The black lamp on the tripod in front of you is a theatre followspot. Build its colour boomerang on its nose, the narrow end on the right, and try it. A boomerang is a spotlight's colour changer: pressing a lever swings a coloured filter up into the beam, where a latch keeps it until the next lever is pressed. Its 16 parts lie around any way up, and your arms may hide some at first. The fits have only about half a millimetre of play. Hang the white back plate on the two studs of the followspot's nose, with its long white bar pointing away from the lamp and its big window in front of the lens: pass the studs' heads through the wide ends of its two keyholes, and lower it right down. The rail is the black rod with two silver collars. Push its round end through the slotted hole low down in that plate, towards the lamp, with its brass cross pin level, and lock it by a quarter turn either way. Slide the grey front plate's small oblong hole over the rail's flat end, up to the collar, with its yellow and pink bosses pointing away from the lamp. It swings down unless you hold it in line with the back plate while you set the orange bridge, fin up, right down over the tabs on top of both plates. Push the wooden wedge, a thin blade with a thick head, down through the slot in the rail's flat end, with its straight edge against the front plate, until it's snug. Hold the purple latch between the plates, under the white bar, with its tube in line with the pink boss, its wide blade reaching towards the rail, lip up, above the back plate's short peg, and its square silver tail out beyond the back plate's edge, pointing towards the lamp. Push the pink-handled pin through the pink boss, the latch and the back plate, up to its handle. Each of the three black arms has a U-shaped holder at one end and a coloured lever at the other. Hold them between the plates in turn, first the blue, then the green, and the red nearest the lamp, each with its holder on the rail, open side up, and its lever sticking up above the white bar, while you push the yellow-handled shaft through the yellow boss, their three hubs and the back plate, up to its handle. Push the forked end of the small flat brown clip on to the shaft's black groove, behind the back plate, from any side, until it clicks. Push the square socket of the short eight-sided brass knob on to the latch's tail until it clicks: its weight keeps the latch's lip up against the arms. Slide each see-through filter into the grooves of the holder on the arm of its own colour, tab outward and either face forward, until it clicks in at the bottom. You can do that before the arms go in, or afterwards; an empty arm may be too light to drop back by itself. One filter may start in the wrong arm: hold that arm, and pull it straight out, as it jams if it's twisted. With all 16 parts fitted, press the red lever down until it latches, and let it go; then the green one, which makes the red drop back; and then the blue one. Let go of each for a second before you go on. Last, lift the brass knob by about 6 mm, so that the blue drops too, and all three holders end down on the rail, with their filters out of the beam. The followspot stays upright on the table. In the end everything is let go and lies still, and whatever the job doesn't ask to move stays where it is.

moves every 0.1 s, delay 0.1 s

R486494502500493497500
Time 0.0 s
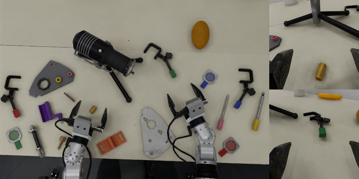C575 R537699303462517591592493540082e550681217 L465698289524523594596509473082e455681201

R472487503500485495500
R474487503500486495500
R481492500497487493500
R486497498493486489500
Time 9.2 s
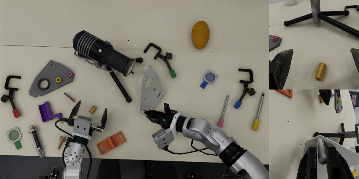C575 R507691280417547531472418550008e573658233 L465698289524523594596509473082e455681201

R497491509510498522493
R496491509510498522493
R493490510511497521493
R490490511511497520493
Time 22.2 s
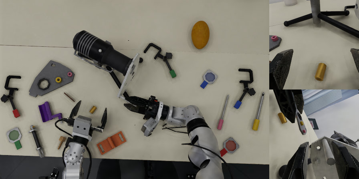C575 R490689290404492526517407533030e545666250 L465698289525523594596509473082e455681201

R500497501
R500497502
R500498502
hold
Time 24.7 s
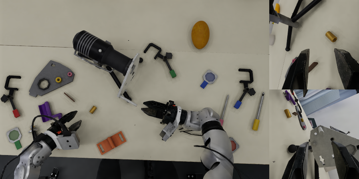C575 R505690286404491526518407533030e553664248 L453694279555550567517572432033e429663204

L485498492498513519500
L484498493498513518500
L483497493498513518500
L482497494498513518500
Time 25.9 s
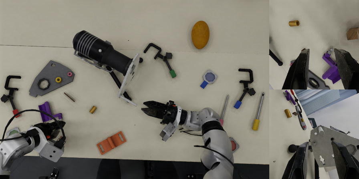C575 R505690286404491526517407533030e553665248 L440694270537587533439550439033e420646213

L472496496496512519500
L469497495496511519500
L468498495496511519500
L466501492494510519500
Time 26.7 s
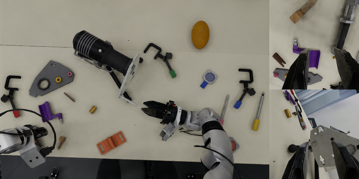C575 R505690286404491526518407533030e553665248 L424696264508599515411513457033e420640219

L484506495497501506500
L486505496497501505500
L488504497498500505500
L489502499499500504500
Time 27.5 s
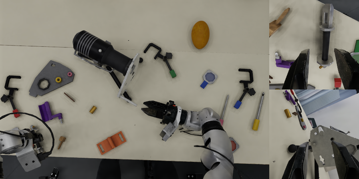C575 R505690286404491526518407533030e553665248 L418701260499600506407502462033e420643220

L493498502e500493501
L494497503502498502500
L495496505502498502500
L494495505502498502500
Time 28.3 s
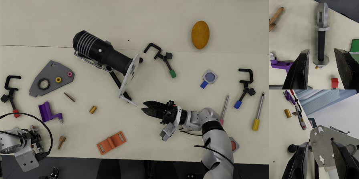C575 R505690286404491526518407533030e553665248 L417701260498600506408500462033e420641221

hold
hold
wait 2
L500506500
L499511500
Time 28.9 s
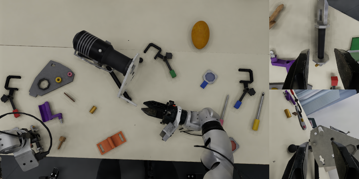C575 R505690286404491526518407533030e553665248 L416701261498600507408500462033e420642220

L500514500
L499513499
L500510499
L500509499
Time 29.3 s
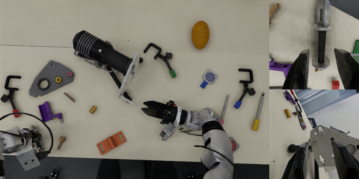C575 R505690286404491526518407533030e553665248 L416704261497600508408500461033e420644221

L501509499
L501510499
L501510499
L501507499
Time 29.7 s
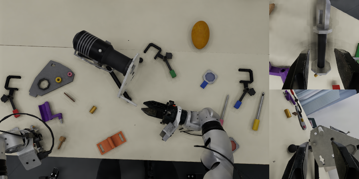C575 R505690286404491526518407533030e553665248 L416707261497600507408500461033e420646221

L501504500
L502502500499500500466
L502502499499500500466
L502502498499500500480
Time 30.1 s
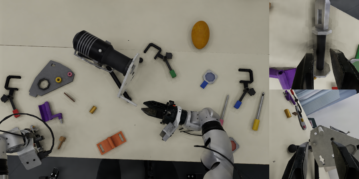C575 R505690286404491526518407533030e553665248 L415708261496600507408499461016e421647221

L503502499500500499489
L503502499500500499489
L503502499500500499489
L503502499
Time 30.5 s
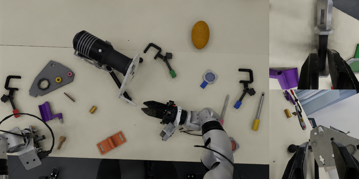C575 R505690286404491526518407533030e553665248 L415708261495600507408498461011e421647221

L503502499
L503502499
L503502499
L503502499
L503502499
L503502499
L503502499
L503502499
L503502499
L503502499
L503502499
L503502499
L503502499
L503502499
L503502499
L503502499
R510495505503505498500 L502492499
R521489509506510496500 L500482500500500500490
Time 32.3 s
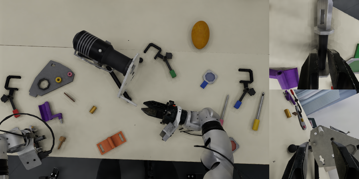C575 R505690286404492526517407532030e555664247 L415708261495600507408498461011e420646221

R528491503503511494505 L510475507503498497490
R524497494497507493505 L521472517507496494490
R520502489494505493500 L528476519508495491490
R512497488490505496500 L531478520508494489490
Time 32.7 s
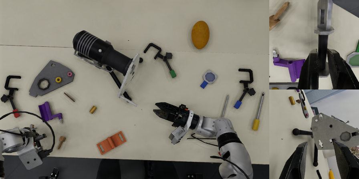C575 R515691285407502536510406532034e566663238 L419701262500600509409504458011e420642220

R505492486487506499500 L534481520508493486490
R501488489488506502500 L531484518507493487490
R492481494487507506500 L533485517506491486490
R486477498485508509500 L535486517506490484490
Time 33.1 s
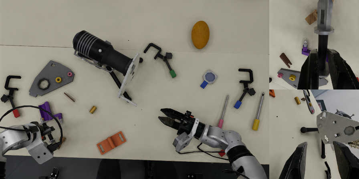C575 R518689280410510542510411545034e573660230 L431696268514598517415520452011e420641220

R488480499488506508500 L528489513505492487490
R485479502487506509500 L528491513505492486490
R483477504485507511500 L532491515505490485490
R480473506482509513500 L538492518505487481490
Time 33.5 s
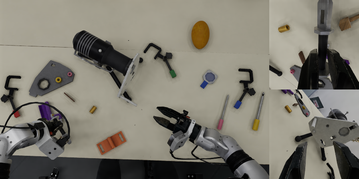C575 R513682280412508547523420556034e575657228 L441694271528593523425536445011e420642220

R479473506481509513500 L538493519505486481490
R478477506479507511500 L537496520506486481490
R478478505479506511500 L537497521506486482490
R479483503478504509500 L538497523506485483490
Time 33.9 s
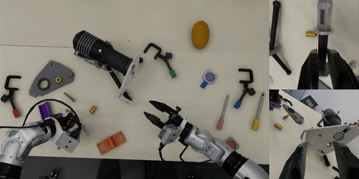C575 R507674283416506554540439568034e575656228 L454693277544583533446554436011e421649219

R480486500478503507500 L537497524506485485490
R486491500485502504500 L525498517505490490490
R487495497485502503500e496503506 L525496516505490491490
R487497497485502502500 L527493517505490490490
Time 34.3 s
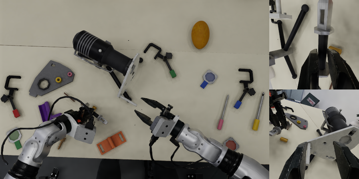C575 R501670284418511555546458578034e575655232 L466692283552573544467565432011e424658220

R488495497487501501500 L528492517505491490490
R491498496488500499500 L523491512503493491490
R493501495488500498500 L521490507502494492490
R493501495489500498500 L521488506502495491490
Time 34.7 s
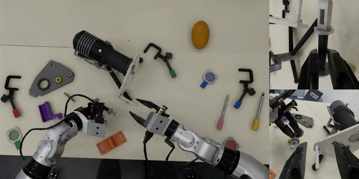C575 R497670283418521554548473583034e573656235 L475691287556564552485570430011e428665222

R494501496491501499500 L517488505501496493490
R496500497494501500500 L512491504502498495490
R497501497495500499500 L507493502
R498502496495499498500 L504495501
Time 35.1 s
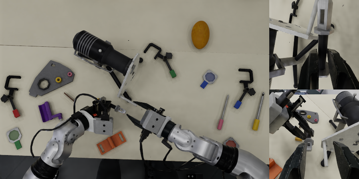C575 R495672281419529551548483586034e572655237 L480689288558560555494570429011e431668224

R497503496495499498500 L503495501
R497503495494500498500 L503496501
R497503495494500498500 L503496501
R498504495494499498500 L503495501
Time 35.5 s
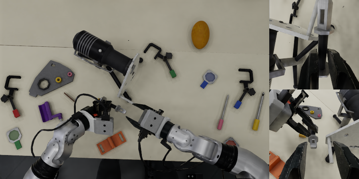C575 R495674280420535548547488587034e572655238 L481688288559560555495570429011e431668224

R498501497497499499500 L502496501
R498499499 L501497501
R499498501
R499497501
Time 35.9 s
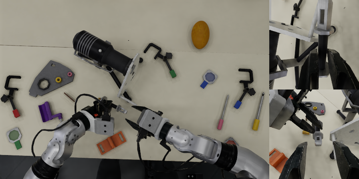C575 R494675279420539546547492588034e571654239 L481688288559559555494571430011e431668224

R499497501
R499497501
R499497501
R500498501
R500498501
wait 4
R496506502
R493510503
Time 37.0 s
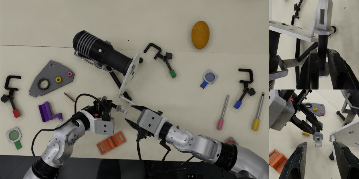C575 R494675279420538546546491588034e571655239 L481687288559559555494572431011e431668224

R493515505
R496515504500501498500
R498511503
R498510502
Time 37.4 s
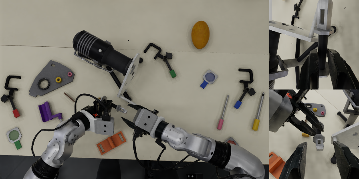C575 R491677280419537546546491588034e569657240 L481687288559559555494572431011e431668224

R497510503
R496511503
R497511503
R497510502
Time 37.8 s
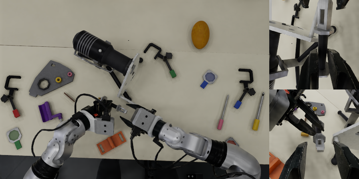C575 R490679281420537547547490588034e567659241 L481687288559559555494572431011e431668224

R499507501
R500505500
R501504499499500499466
R501504499499500499466
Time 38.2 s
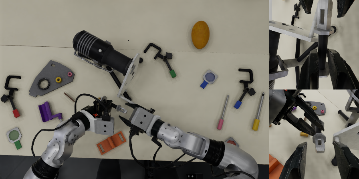C575 R489681282420537547547490588028e566660241 L481687288559559556494572431011e431668224

R501504499499500499479
R501503500499500499488
R501503500499501499488
R501503500499501499488
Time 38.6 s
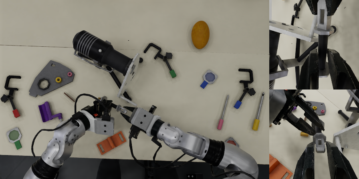C575 R489681281420537547547490588013e566660241 L481687288559559555494572430011e431668224

R501503499
R500503499
R501502499
R501502499
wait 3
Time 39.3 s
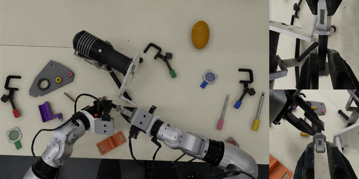C575 R489681281420537547547490588013e566660241 L481688288559559555494571430011e431668224

hold
L500500500500500500523
L500500500500500500523
L500500500500500500518
R496494501
R496493502502499502490
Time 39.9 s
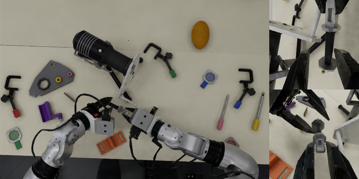C575 R490683281422540547548490587013e567660241 L481687289559558556494572431033e431668224

R497494502
R498496502
R499498501
hold
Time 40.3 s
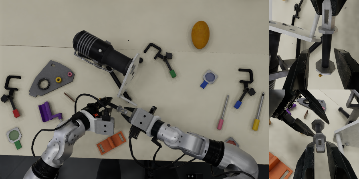C575 R489682281421539547547490588013e566660241 L481687288559558556494572431033e431668224

L497494497
L494486494
L492481492
L492480491
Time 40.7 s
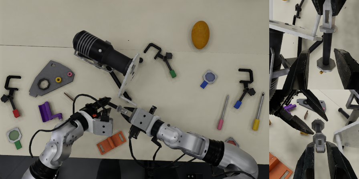C575 R489682281421539547547490588013e566660241 L480685288559559556493572431033e430667223

R499489511500501505490 L495487494
R497479522500503509490 L498494497
R497474528500504511490
R496469524500503514490
